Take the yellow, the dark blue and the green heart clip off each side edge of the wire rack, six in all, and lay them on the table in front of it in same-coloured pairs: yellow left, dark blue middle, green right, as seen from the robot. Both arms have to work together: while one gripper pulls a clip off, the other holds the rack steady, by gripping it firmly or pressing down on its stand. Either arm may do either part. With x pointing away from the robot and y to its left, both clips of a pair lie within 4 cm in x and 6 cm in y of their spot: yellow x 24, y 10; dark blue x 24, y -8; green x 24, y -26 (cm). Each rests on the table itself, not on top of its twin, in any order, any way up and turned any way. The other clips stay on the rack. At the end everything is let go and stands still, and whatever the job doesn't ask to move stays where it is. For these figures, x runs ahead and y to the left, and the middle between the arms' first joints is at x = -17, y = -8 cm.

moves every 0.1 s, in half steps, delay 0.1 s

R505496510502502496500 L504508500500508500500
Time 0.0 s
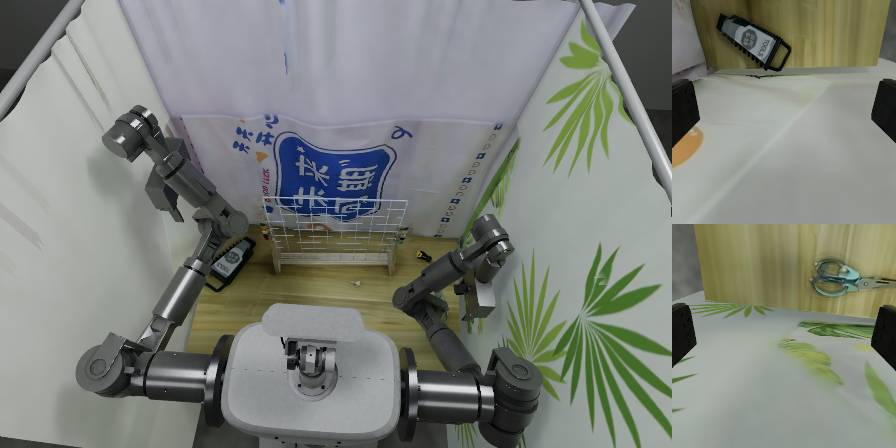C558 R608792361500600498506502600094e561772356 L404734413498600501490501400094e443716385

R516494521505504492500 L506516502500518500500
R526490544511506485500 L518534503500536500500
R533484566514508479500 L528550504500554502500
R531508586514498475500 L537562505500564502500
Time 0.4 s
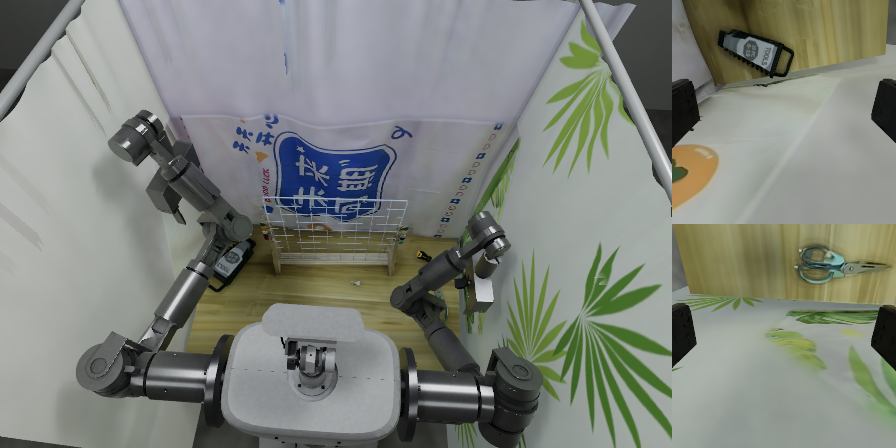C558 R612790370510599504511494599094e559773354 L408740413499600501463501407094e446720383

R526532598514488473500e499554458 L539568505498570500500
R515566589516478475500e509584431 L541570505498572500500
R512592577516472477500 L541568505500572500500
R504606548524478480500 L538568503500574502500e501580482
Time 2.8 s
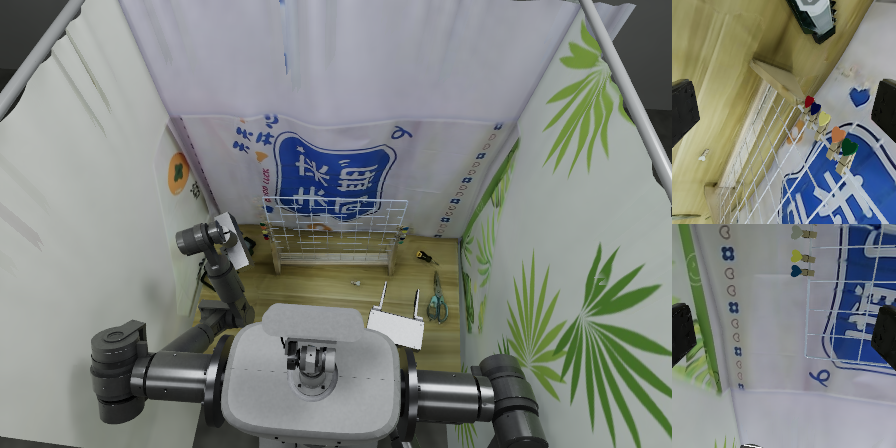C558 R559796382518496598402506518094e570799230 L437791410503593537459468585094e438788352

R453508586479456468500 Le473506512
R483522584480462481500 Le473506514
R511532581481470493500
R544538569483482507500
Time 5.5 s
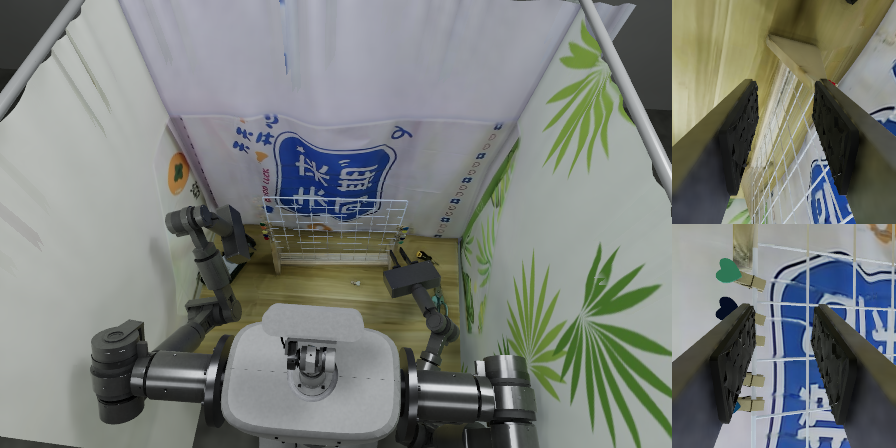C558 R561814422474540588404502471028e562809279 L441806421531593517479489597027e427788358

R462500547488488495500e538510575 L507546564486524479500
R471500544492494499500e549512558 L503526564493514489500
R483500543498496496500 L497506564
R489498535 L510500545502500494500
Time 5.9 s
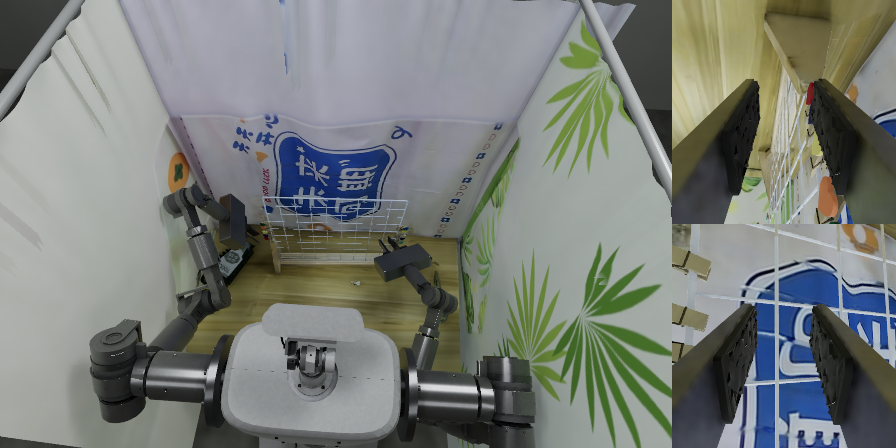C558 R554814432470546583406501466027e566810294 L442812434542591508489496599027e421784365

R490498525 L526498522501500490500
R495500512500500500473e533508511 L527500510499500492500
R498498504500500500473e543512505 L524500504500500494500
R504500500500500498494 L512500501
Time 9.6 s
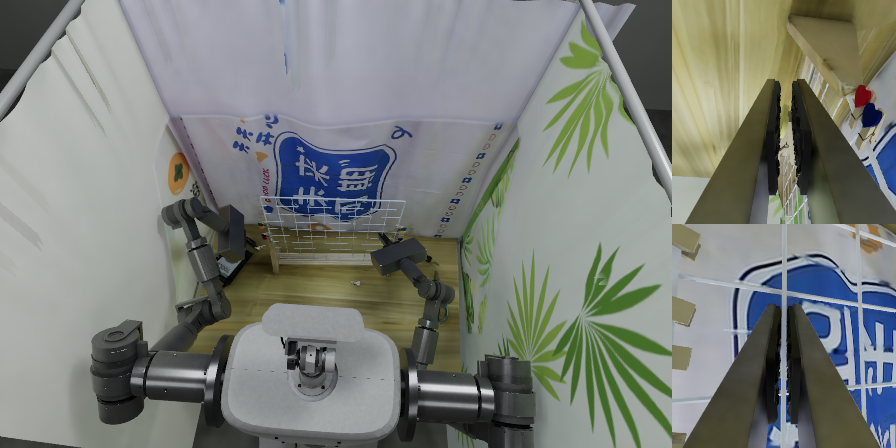C558 R552814435470546583406502465002e570811298 L442817416539592507491496600005e421793354

L516616447496518502496
L514624455496518502496
L515626459496518502496
L513620463496518502496
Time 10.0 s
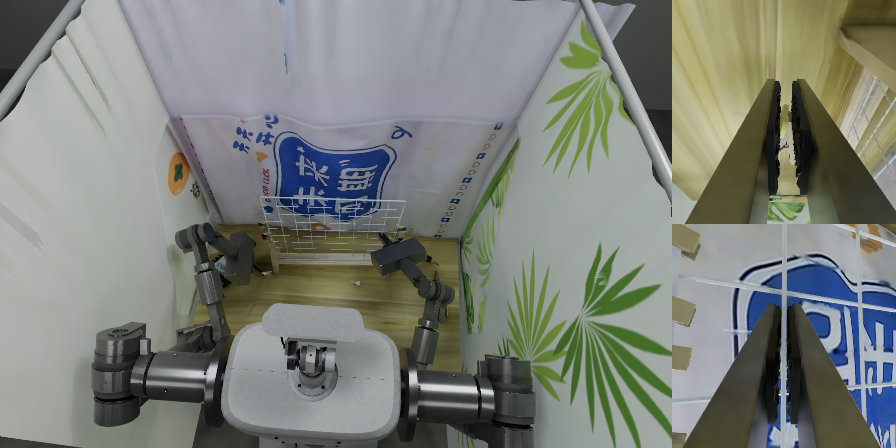C558 R552814435470546583406502465002e570811298 L446843406538592499506499600005e420803339

L511614465496516502496e478526454
L508594473498512500496e481520463
L502574480500508500496
L501566484
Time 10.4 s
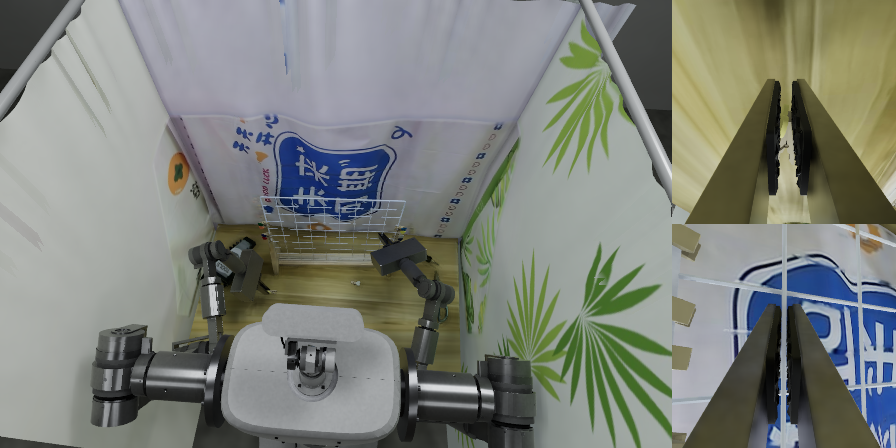C558 R552814435470546583406502465002e570811298 L447864401537593495516500599005e417807330

L501564486
L501550490
L502536494
L500518498498500500522
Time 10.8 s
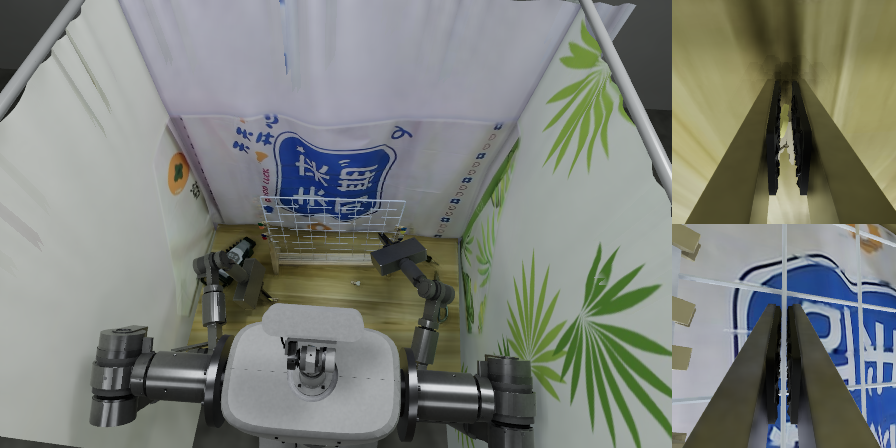C558 R552814435470546583406502465002e570811298 L448874399537593494516500599005e417809326

L500504498498500500522
L500500500500500500508
hold
hold
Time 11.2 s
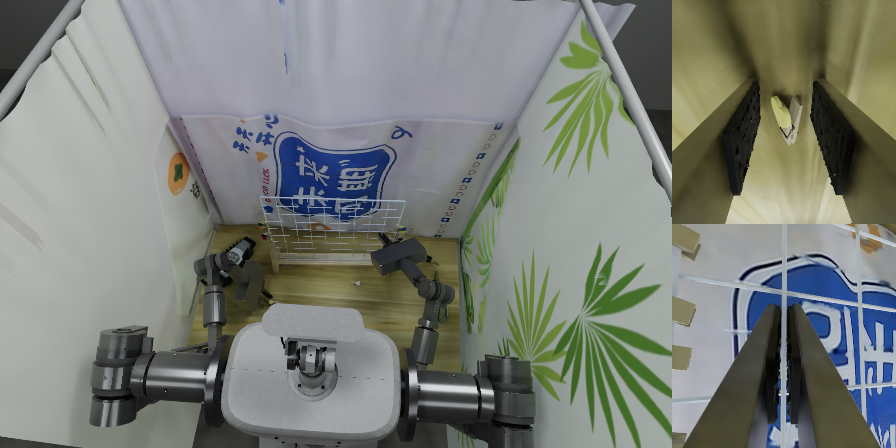C558 R552814435470546583406502465002e570811298 L448876398537593493516501599026e416809326

hold
L500488500
L500474500
L500472500
L500472500
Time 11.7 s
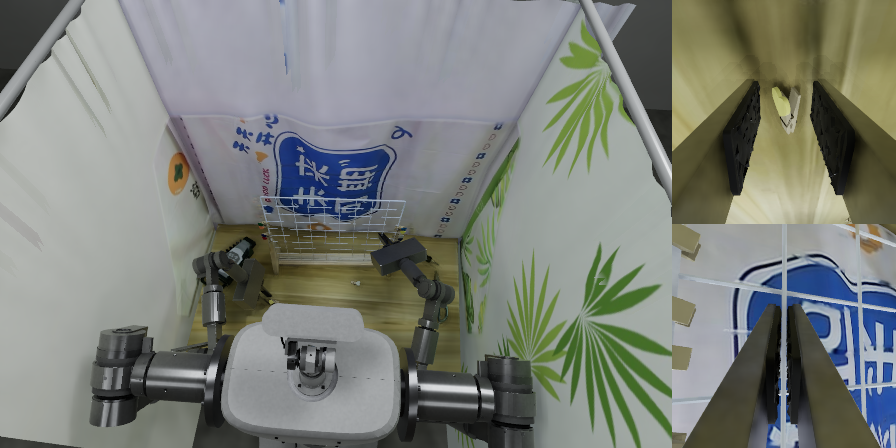C558 R552814435470546583406502465002e570811298 L447872398537593494516500599026e416809327

L500484500
hold
hold
hold
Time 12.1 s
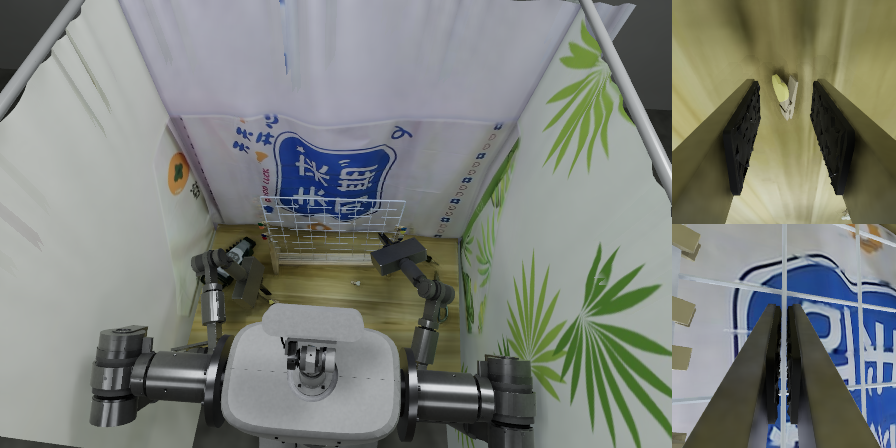C558 R552814435470546583406502465002e570811298 L447869398537593494516500599026e417808327

L498488504
L497478510500498500500
L494454523502492500500
L490432531502488500500
L487408541502486498500
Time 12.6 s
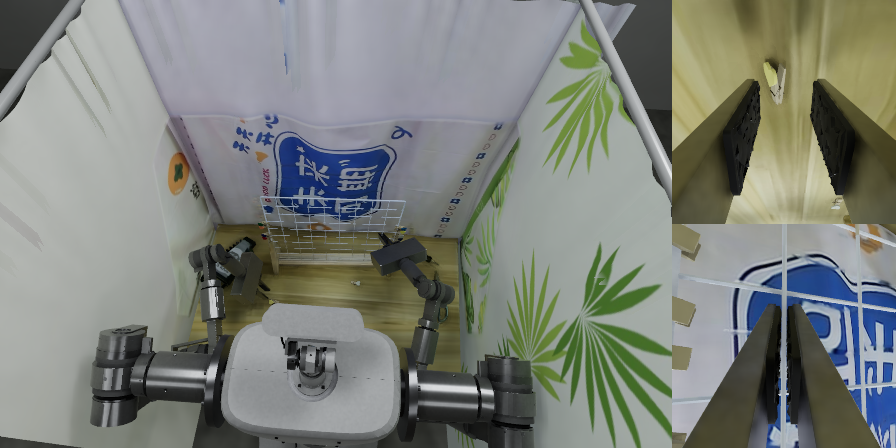C558 R552814435470546583406502465002e570811298 L446860402537593496511500599026e417807332

L486392547504484498500
L484388551504482500500
L484388551504482498500
L484390555504484498500
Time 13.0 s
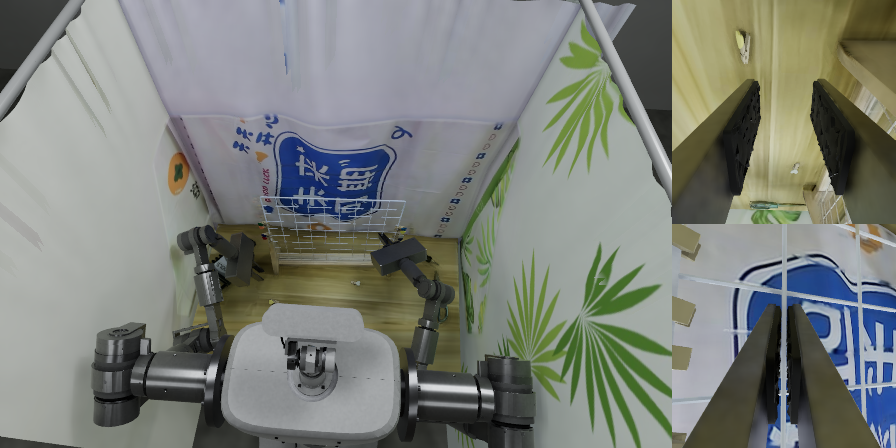C558 R552814435470546583406502465002e570811298 L443839411538592502499498600026e418802342

L484396553504484500500
L485426567504488500500
L486456579502494500500
L490480577
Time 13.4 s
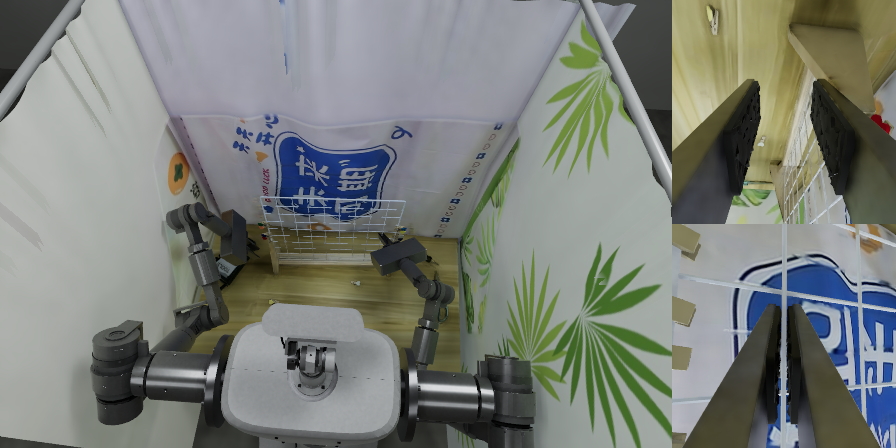C558 R552814435470546583406502465002e570811298 L440820426539592507489497599026e418792357

L494492575
L508498552502500494500
L524498526501500490500
L527500510501500492500
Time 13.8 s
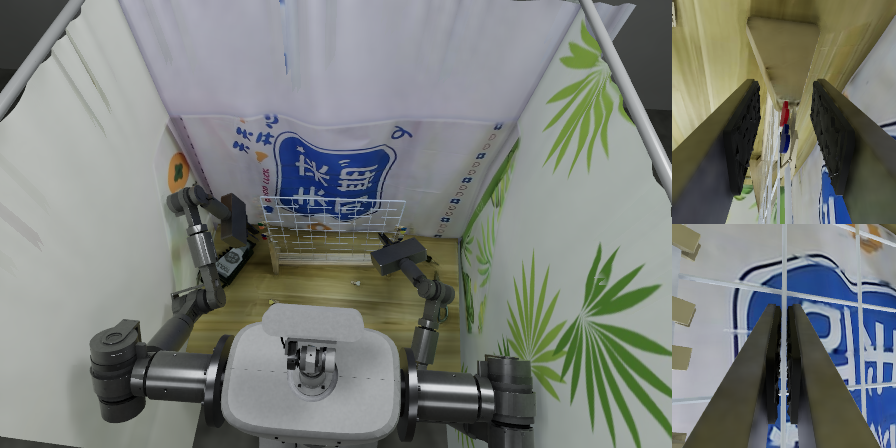C558 R552814435470546583406502465002e570811298 L441819437541591508488496599026e417786365

L524500504501500492500
L514500503
hold
hold
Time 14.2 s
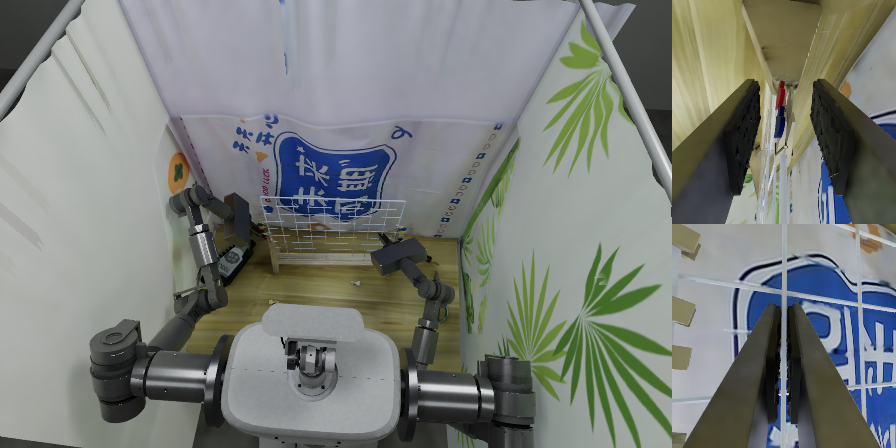C558 R552814435470546583406502465002e570811298 L444819438545589509488496599026e418786364

hold
L504500500
L508500501
L504500502498500500474
L500500500498500500474
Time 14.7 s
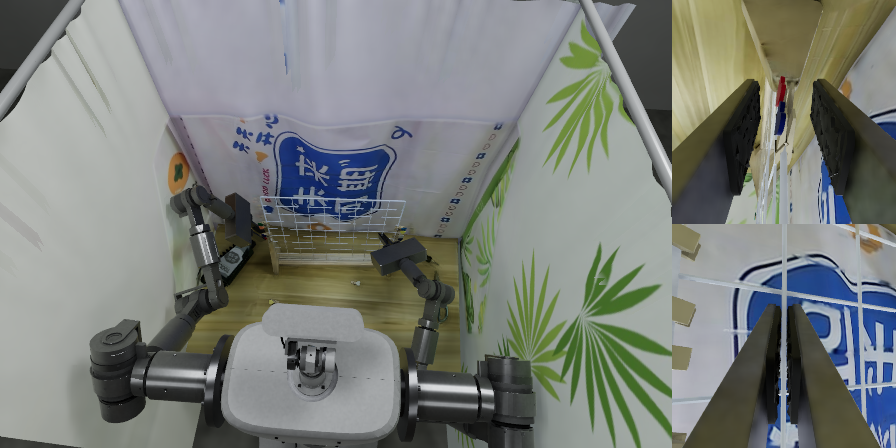C558 R552814435470546583406502465002e570811298 L446819438545589508488497599006e419786364

L500500500500500500494
L500500500500500500495
L500500500500500500495
hold
L494498498500500502495
L488496499
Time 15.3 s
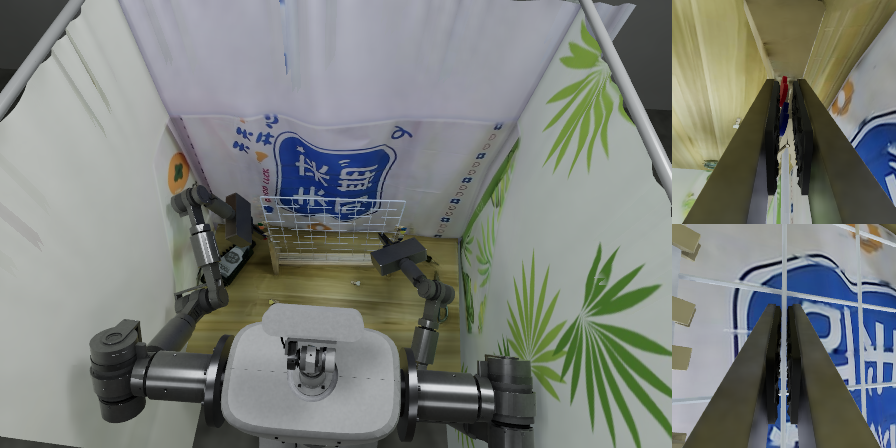C558 R552814435470546583406502465002e570811298 L445819438545589508488497599006e418785365

L482494499500500504495
L478492498500500506495
L482494497
L486496497498500504495
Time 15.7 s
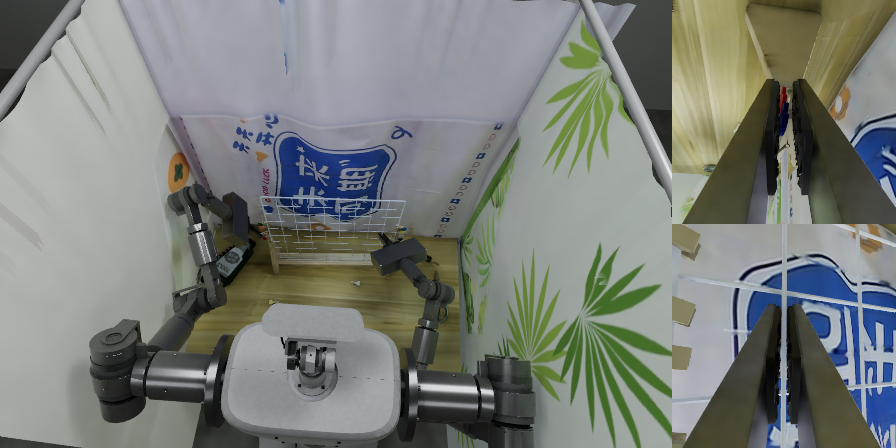C558 R552814435470546583406502465002e570811298 L442818438543590508488497599006e417785365

L492496499
hold
hold
hold
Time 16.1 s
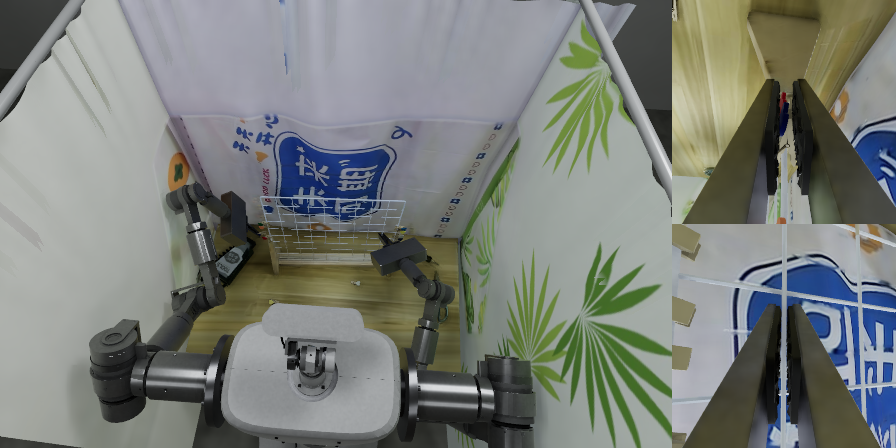C558 R552814435470546583406502465002e570811298 L441817437541591508488497599006e417786365

L503502488
L504502474
L506504443
L511506417502500498495
L535526405
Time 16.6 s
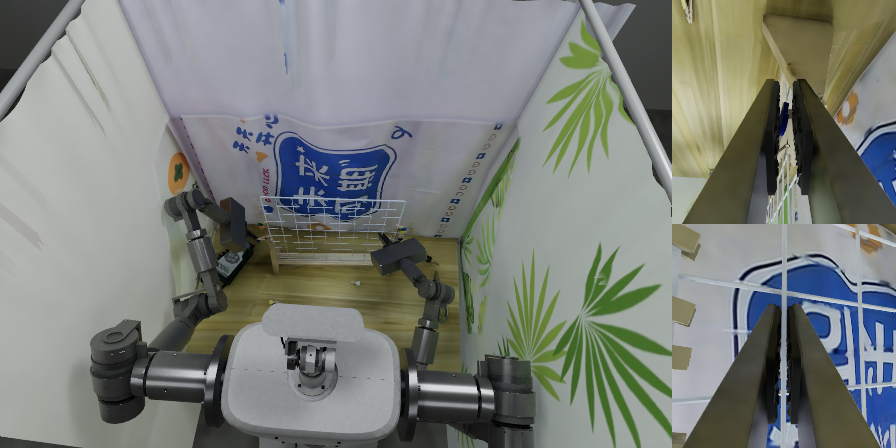C558 R552814435470546583406502465002e570811298 L441817427541591509488496599006e420791358

L552542404500504498495
L574562424498506496495
L588578447498506494495
L595582456498506494495
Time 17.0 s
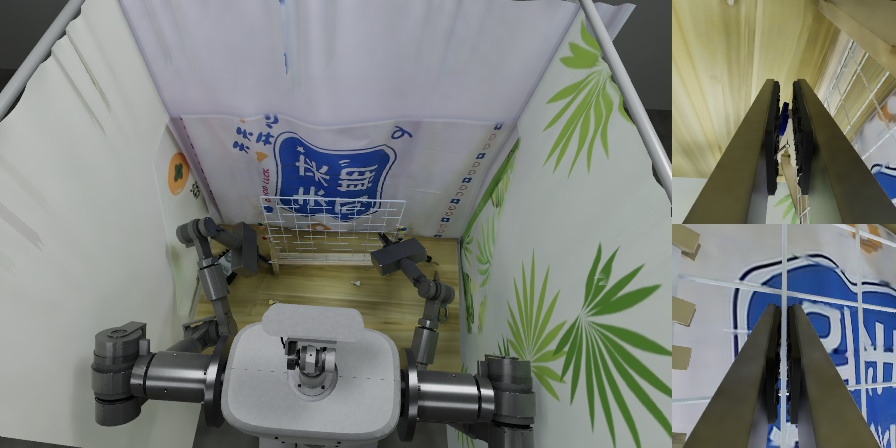C558 R552814435470546583406502465002e570811298 L456830411544590507491497600006e427800341

L595582460498506494495e517524434
L595580460498506494495e506522443
L593582460498508496495
L587582463498506496495
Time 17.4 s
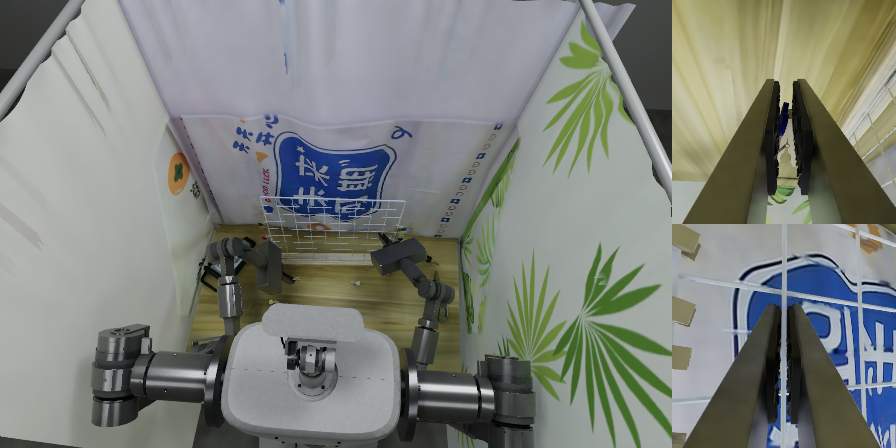C558 R552814435470546583406502465002e570811298 L477848402547588503495499600006e432804328

L585578465498506494495
L560570471500504496495e488514475
L538564479500502498495e473516484
L519564484
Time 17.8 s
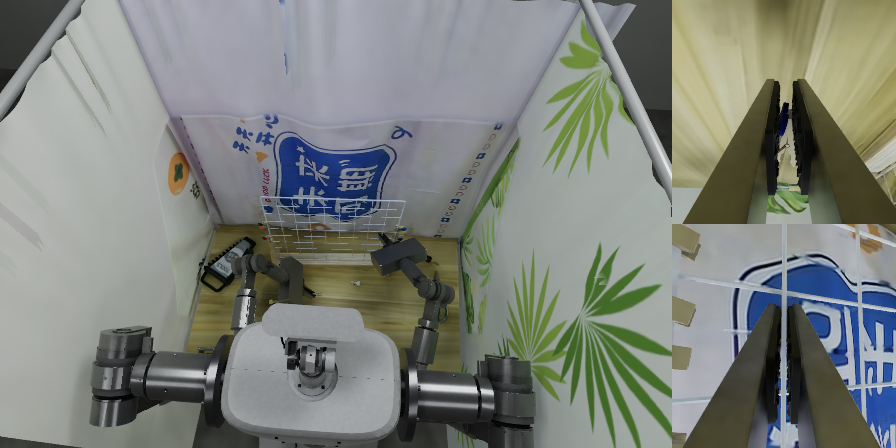C558 R552814435470546583406502465002e570811298 L491864396550587501498500600005e434805321

L511562487
L503548490
L500534494e472510502
L500518498500500500521e474508506
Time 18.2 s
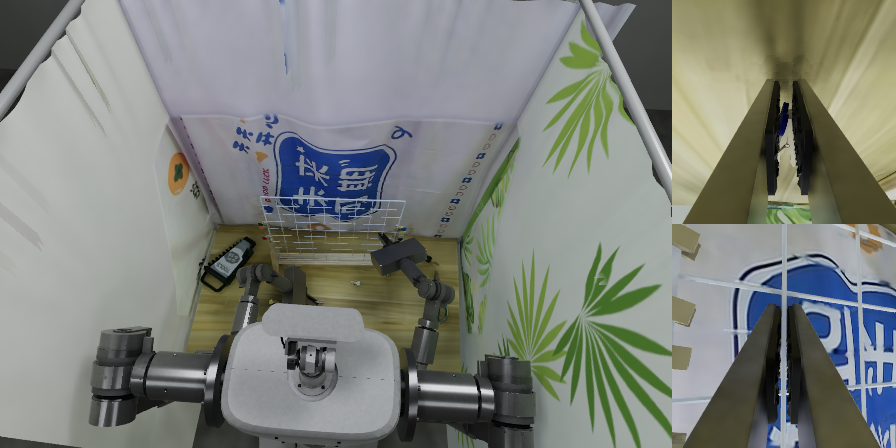C558 R552814435470546583406502465002e570811298 L493874394550586500499500600005e431807319

L498504500500502500521
L500498502500500500508
hold
hold
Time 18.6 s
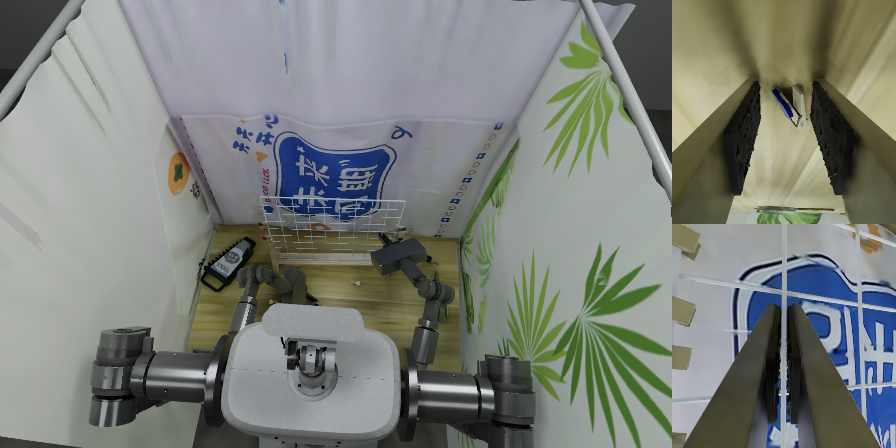C558 R552814435470546583406502465002e570811298 L492875394550587500499500600026e428808319

hold
L500488500
L500476500
L500472500
L500472500e485504509
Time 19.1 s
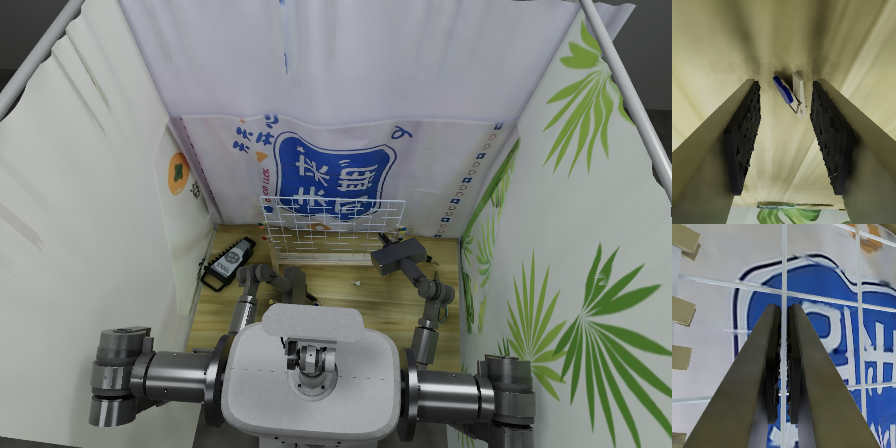C558 R552814435470546583406502465002e570811298 L492872394550587500499500600026e428808320

L500484500e483504507
L498496502
hold
hold
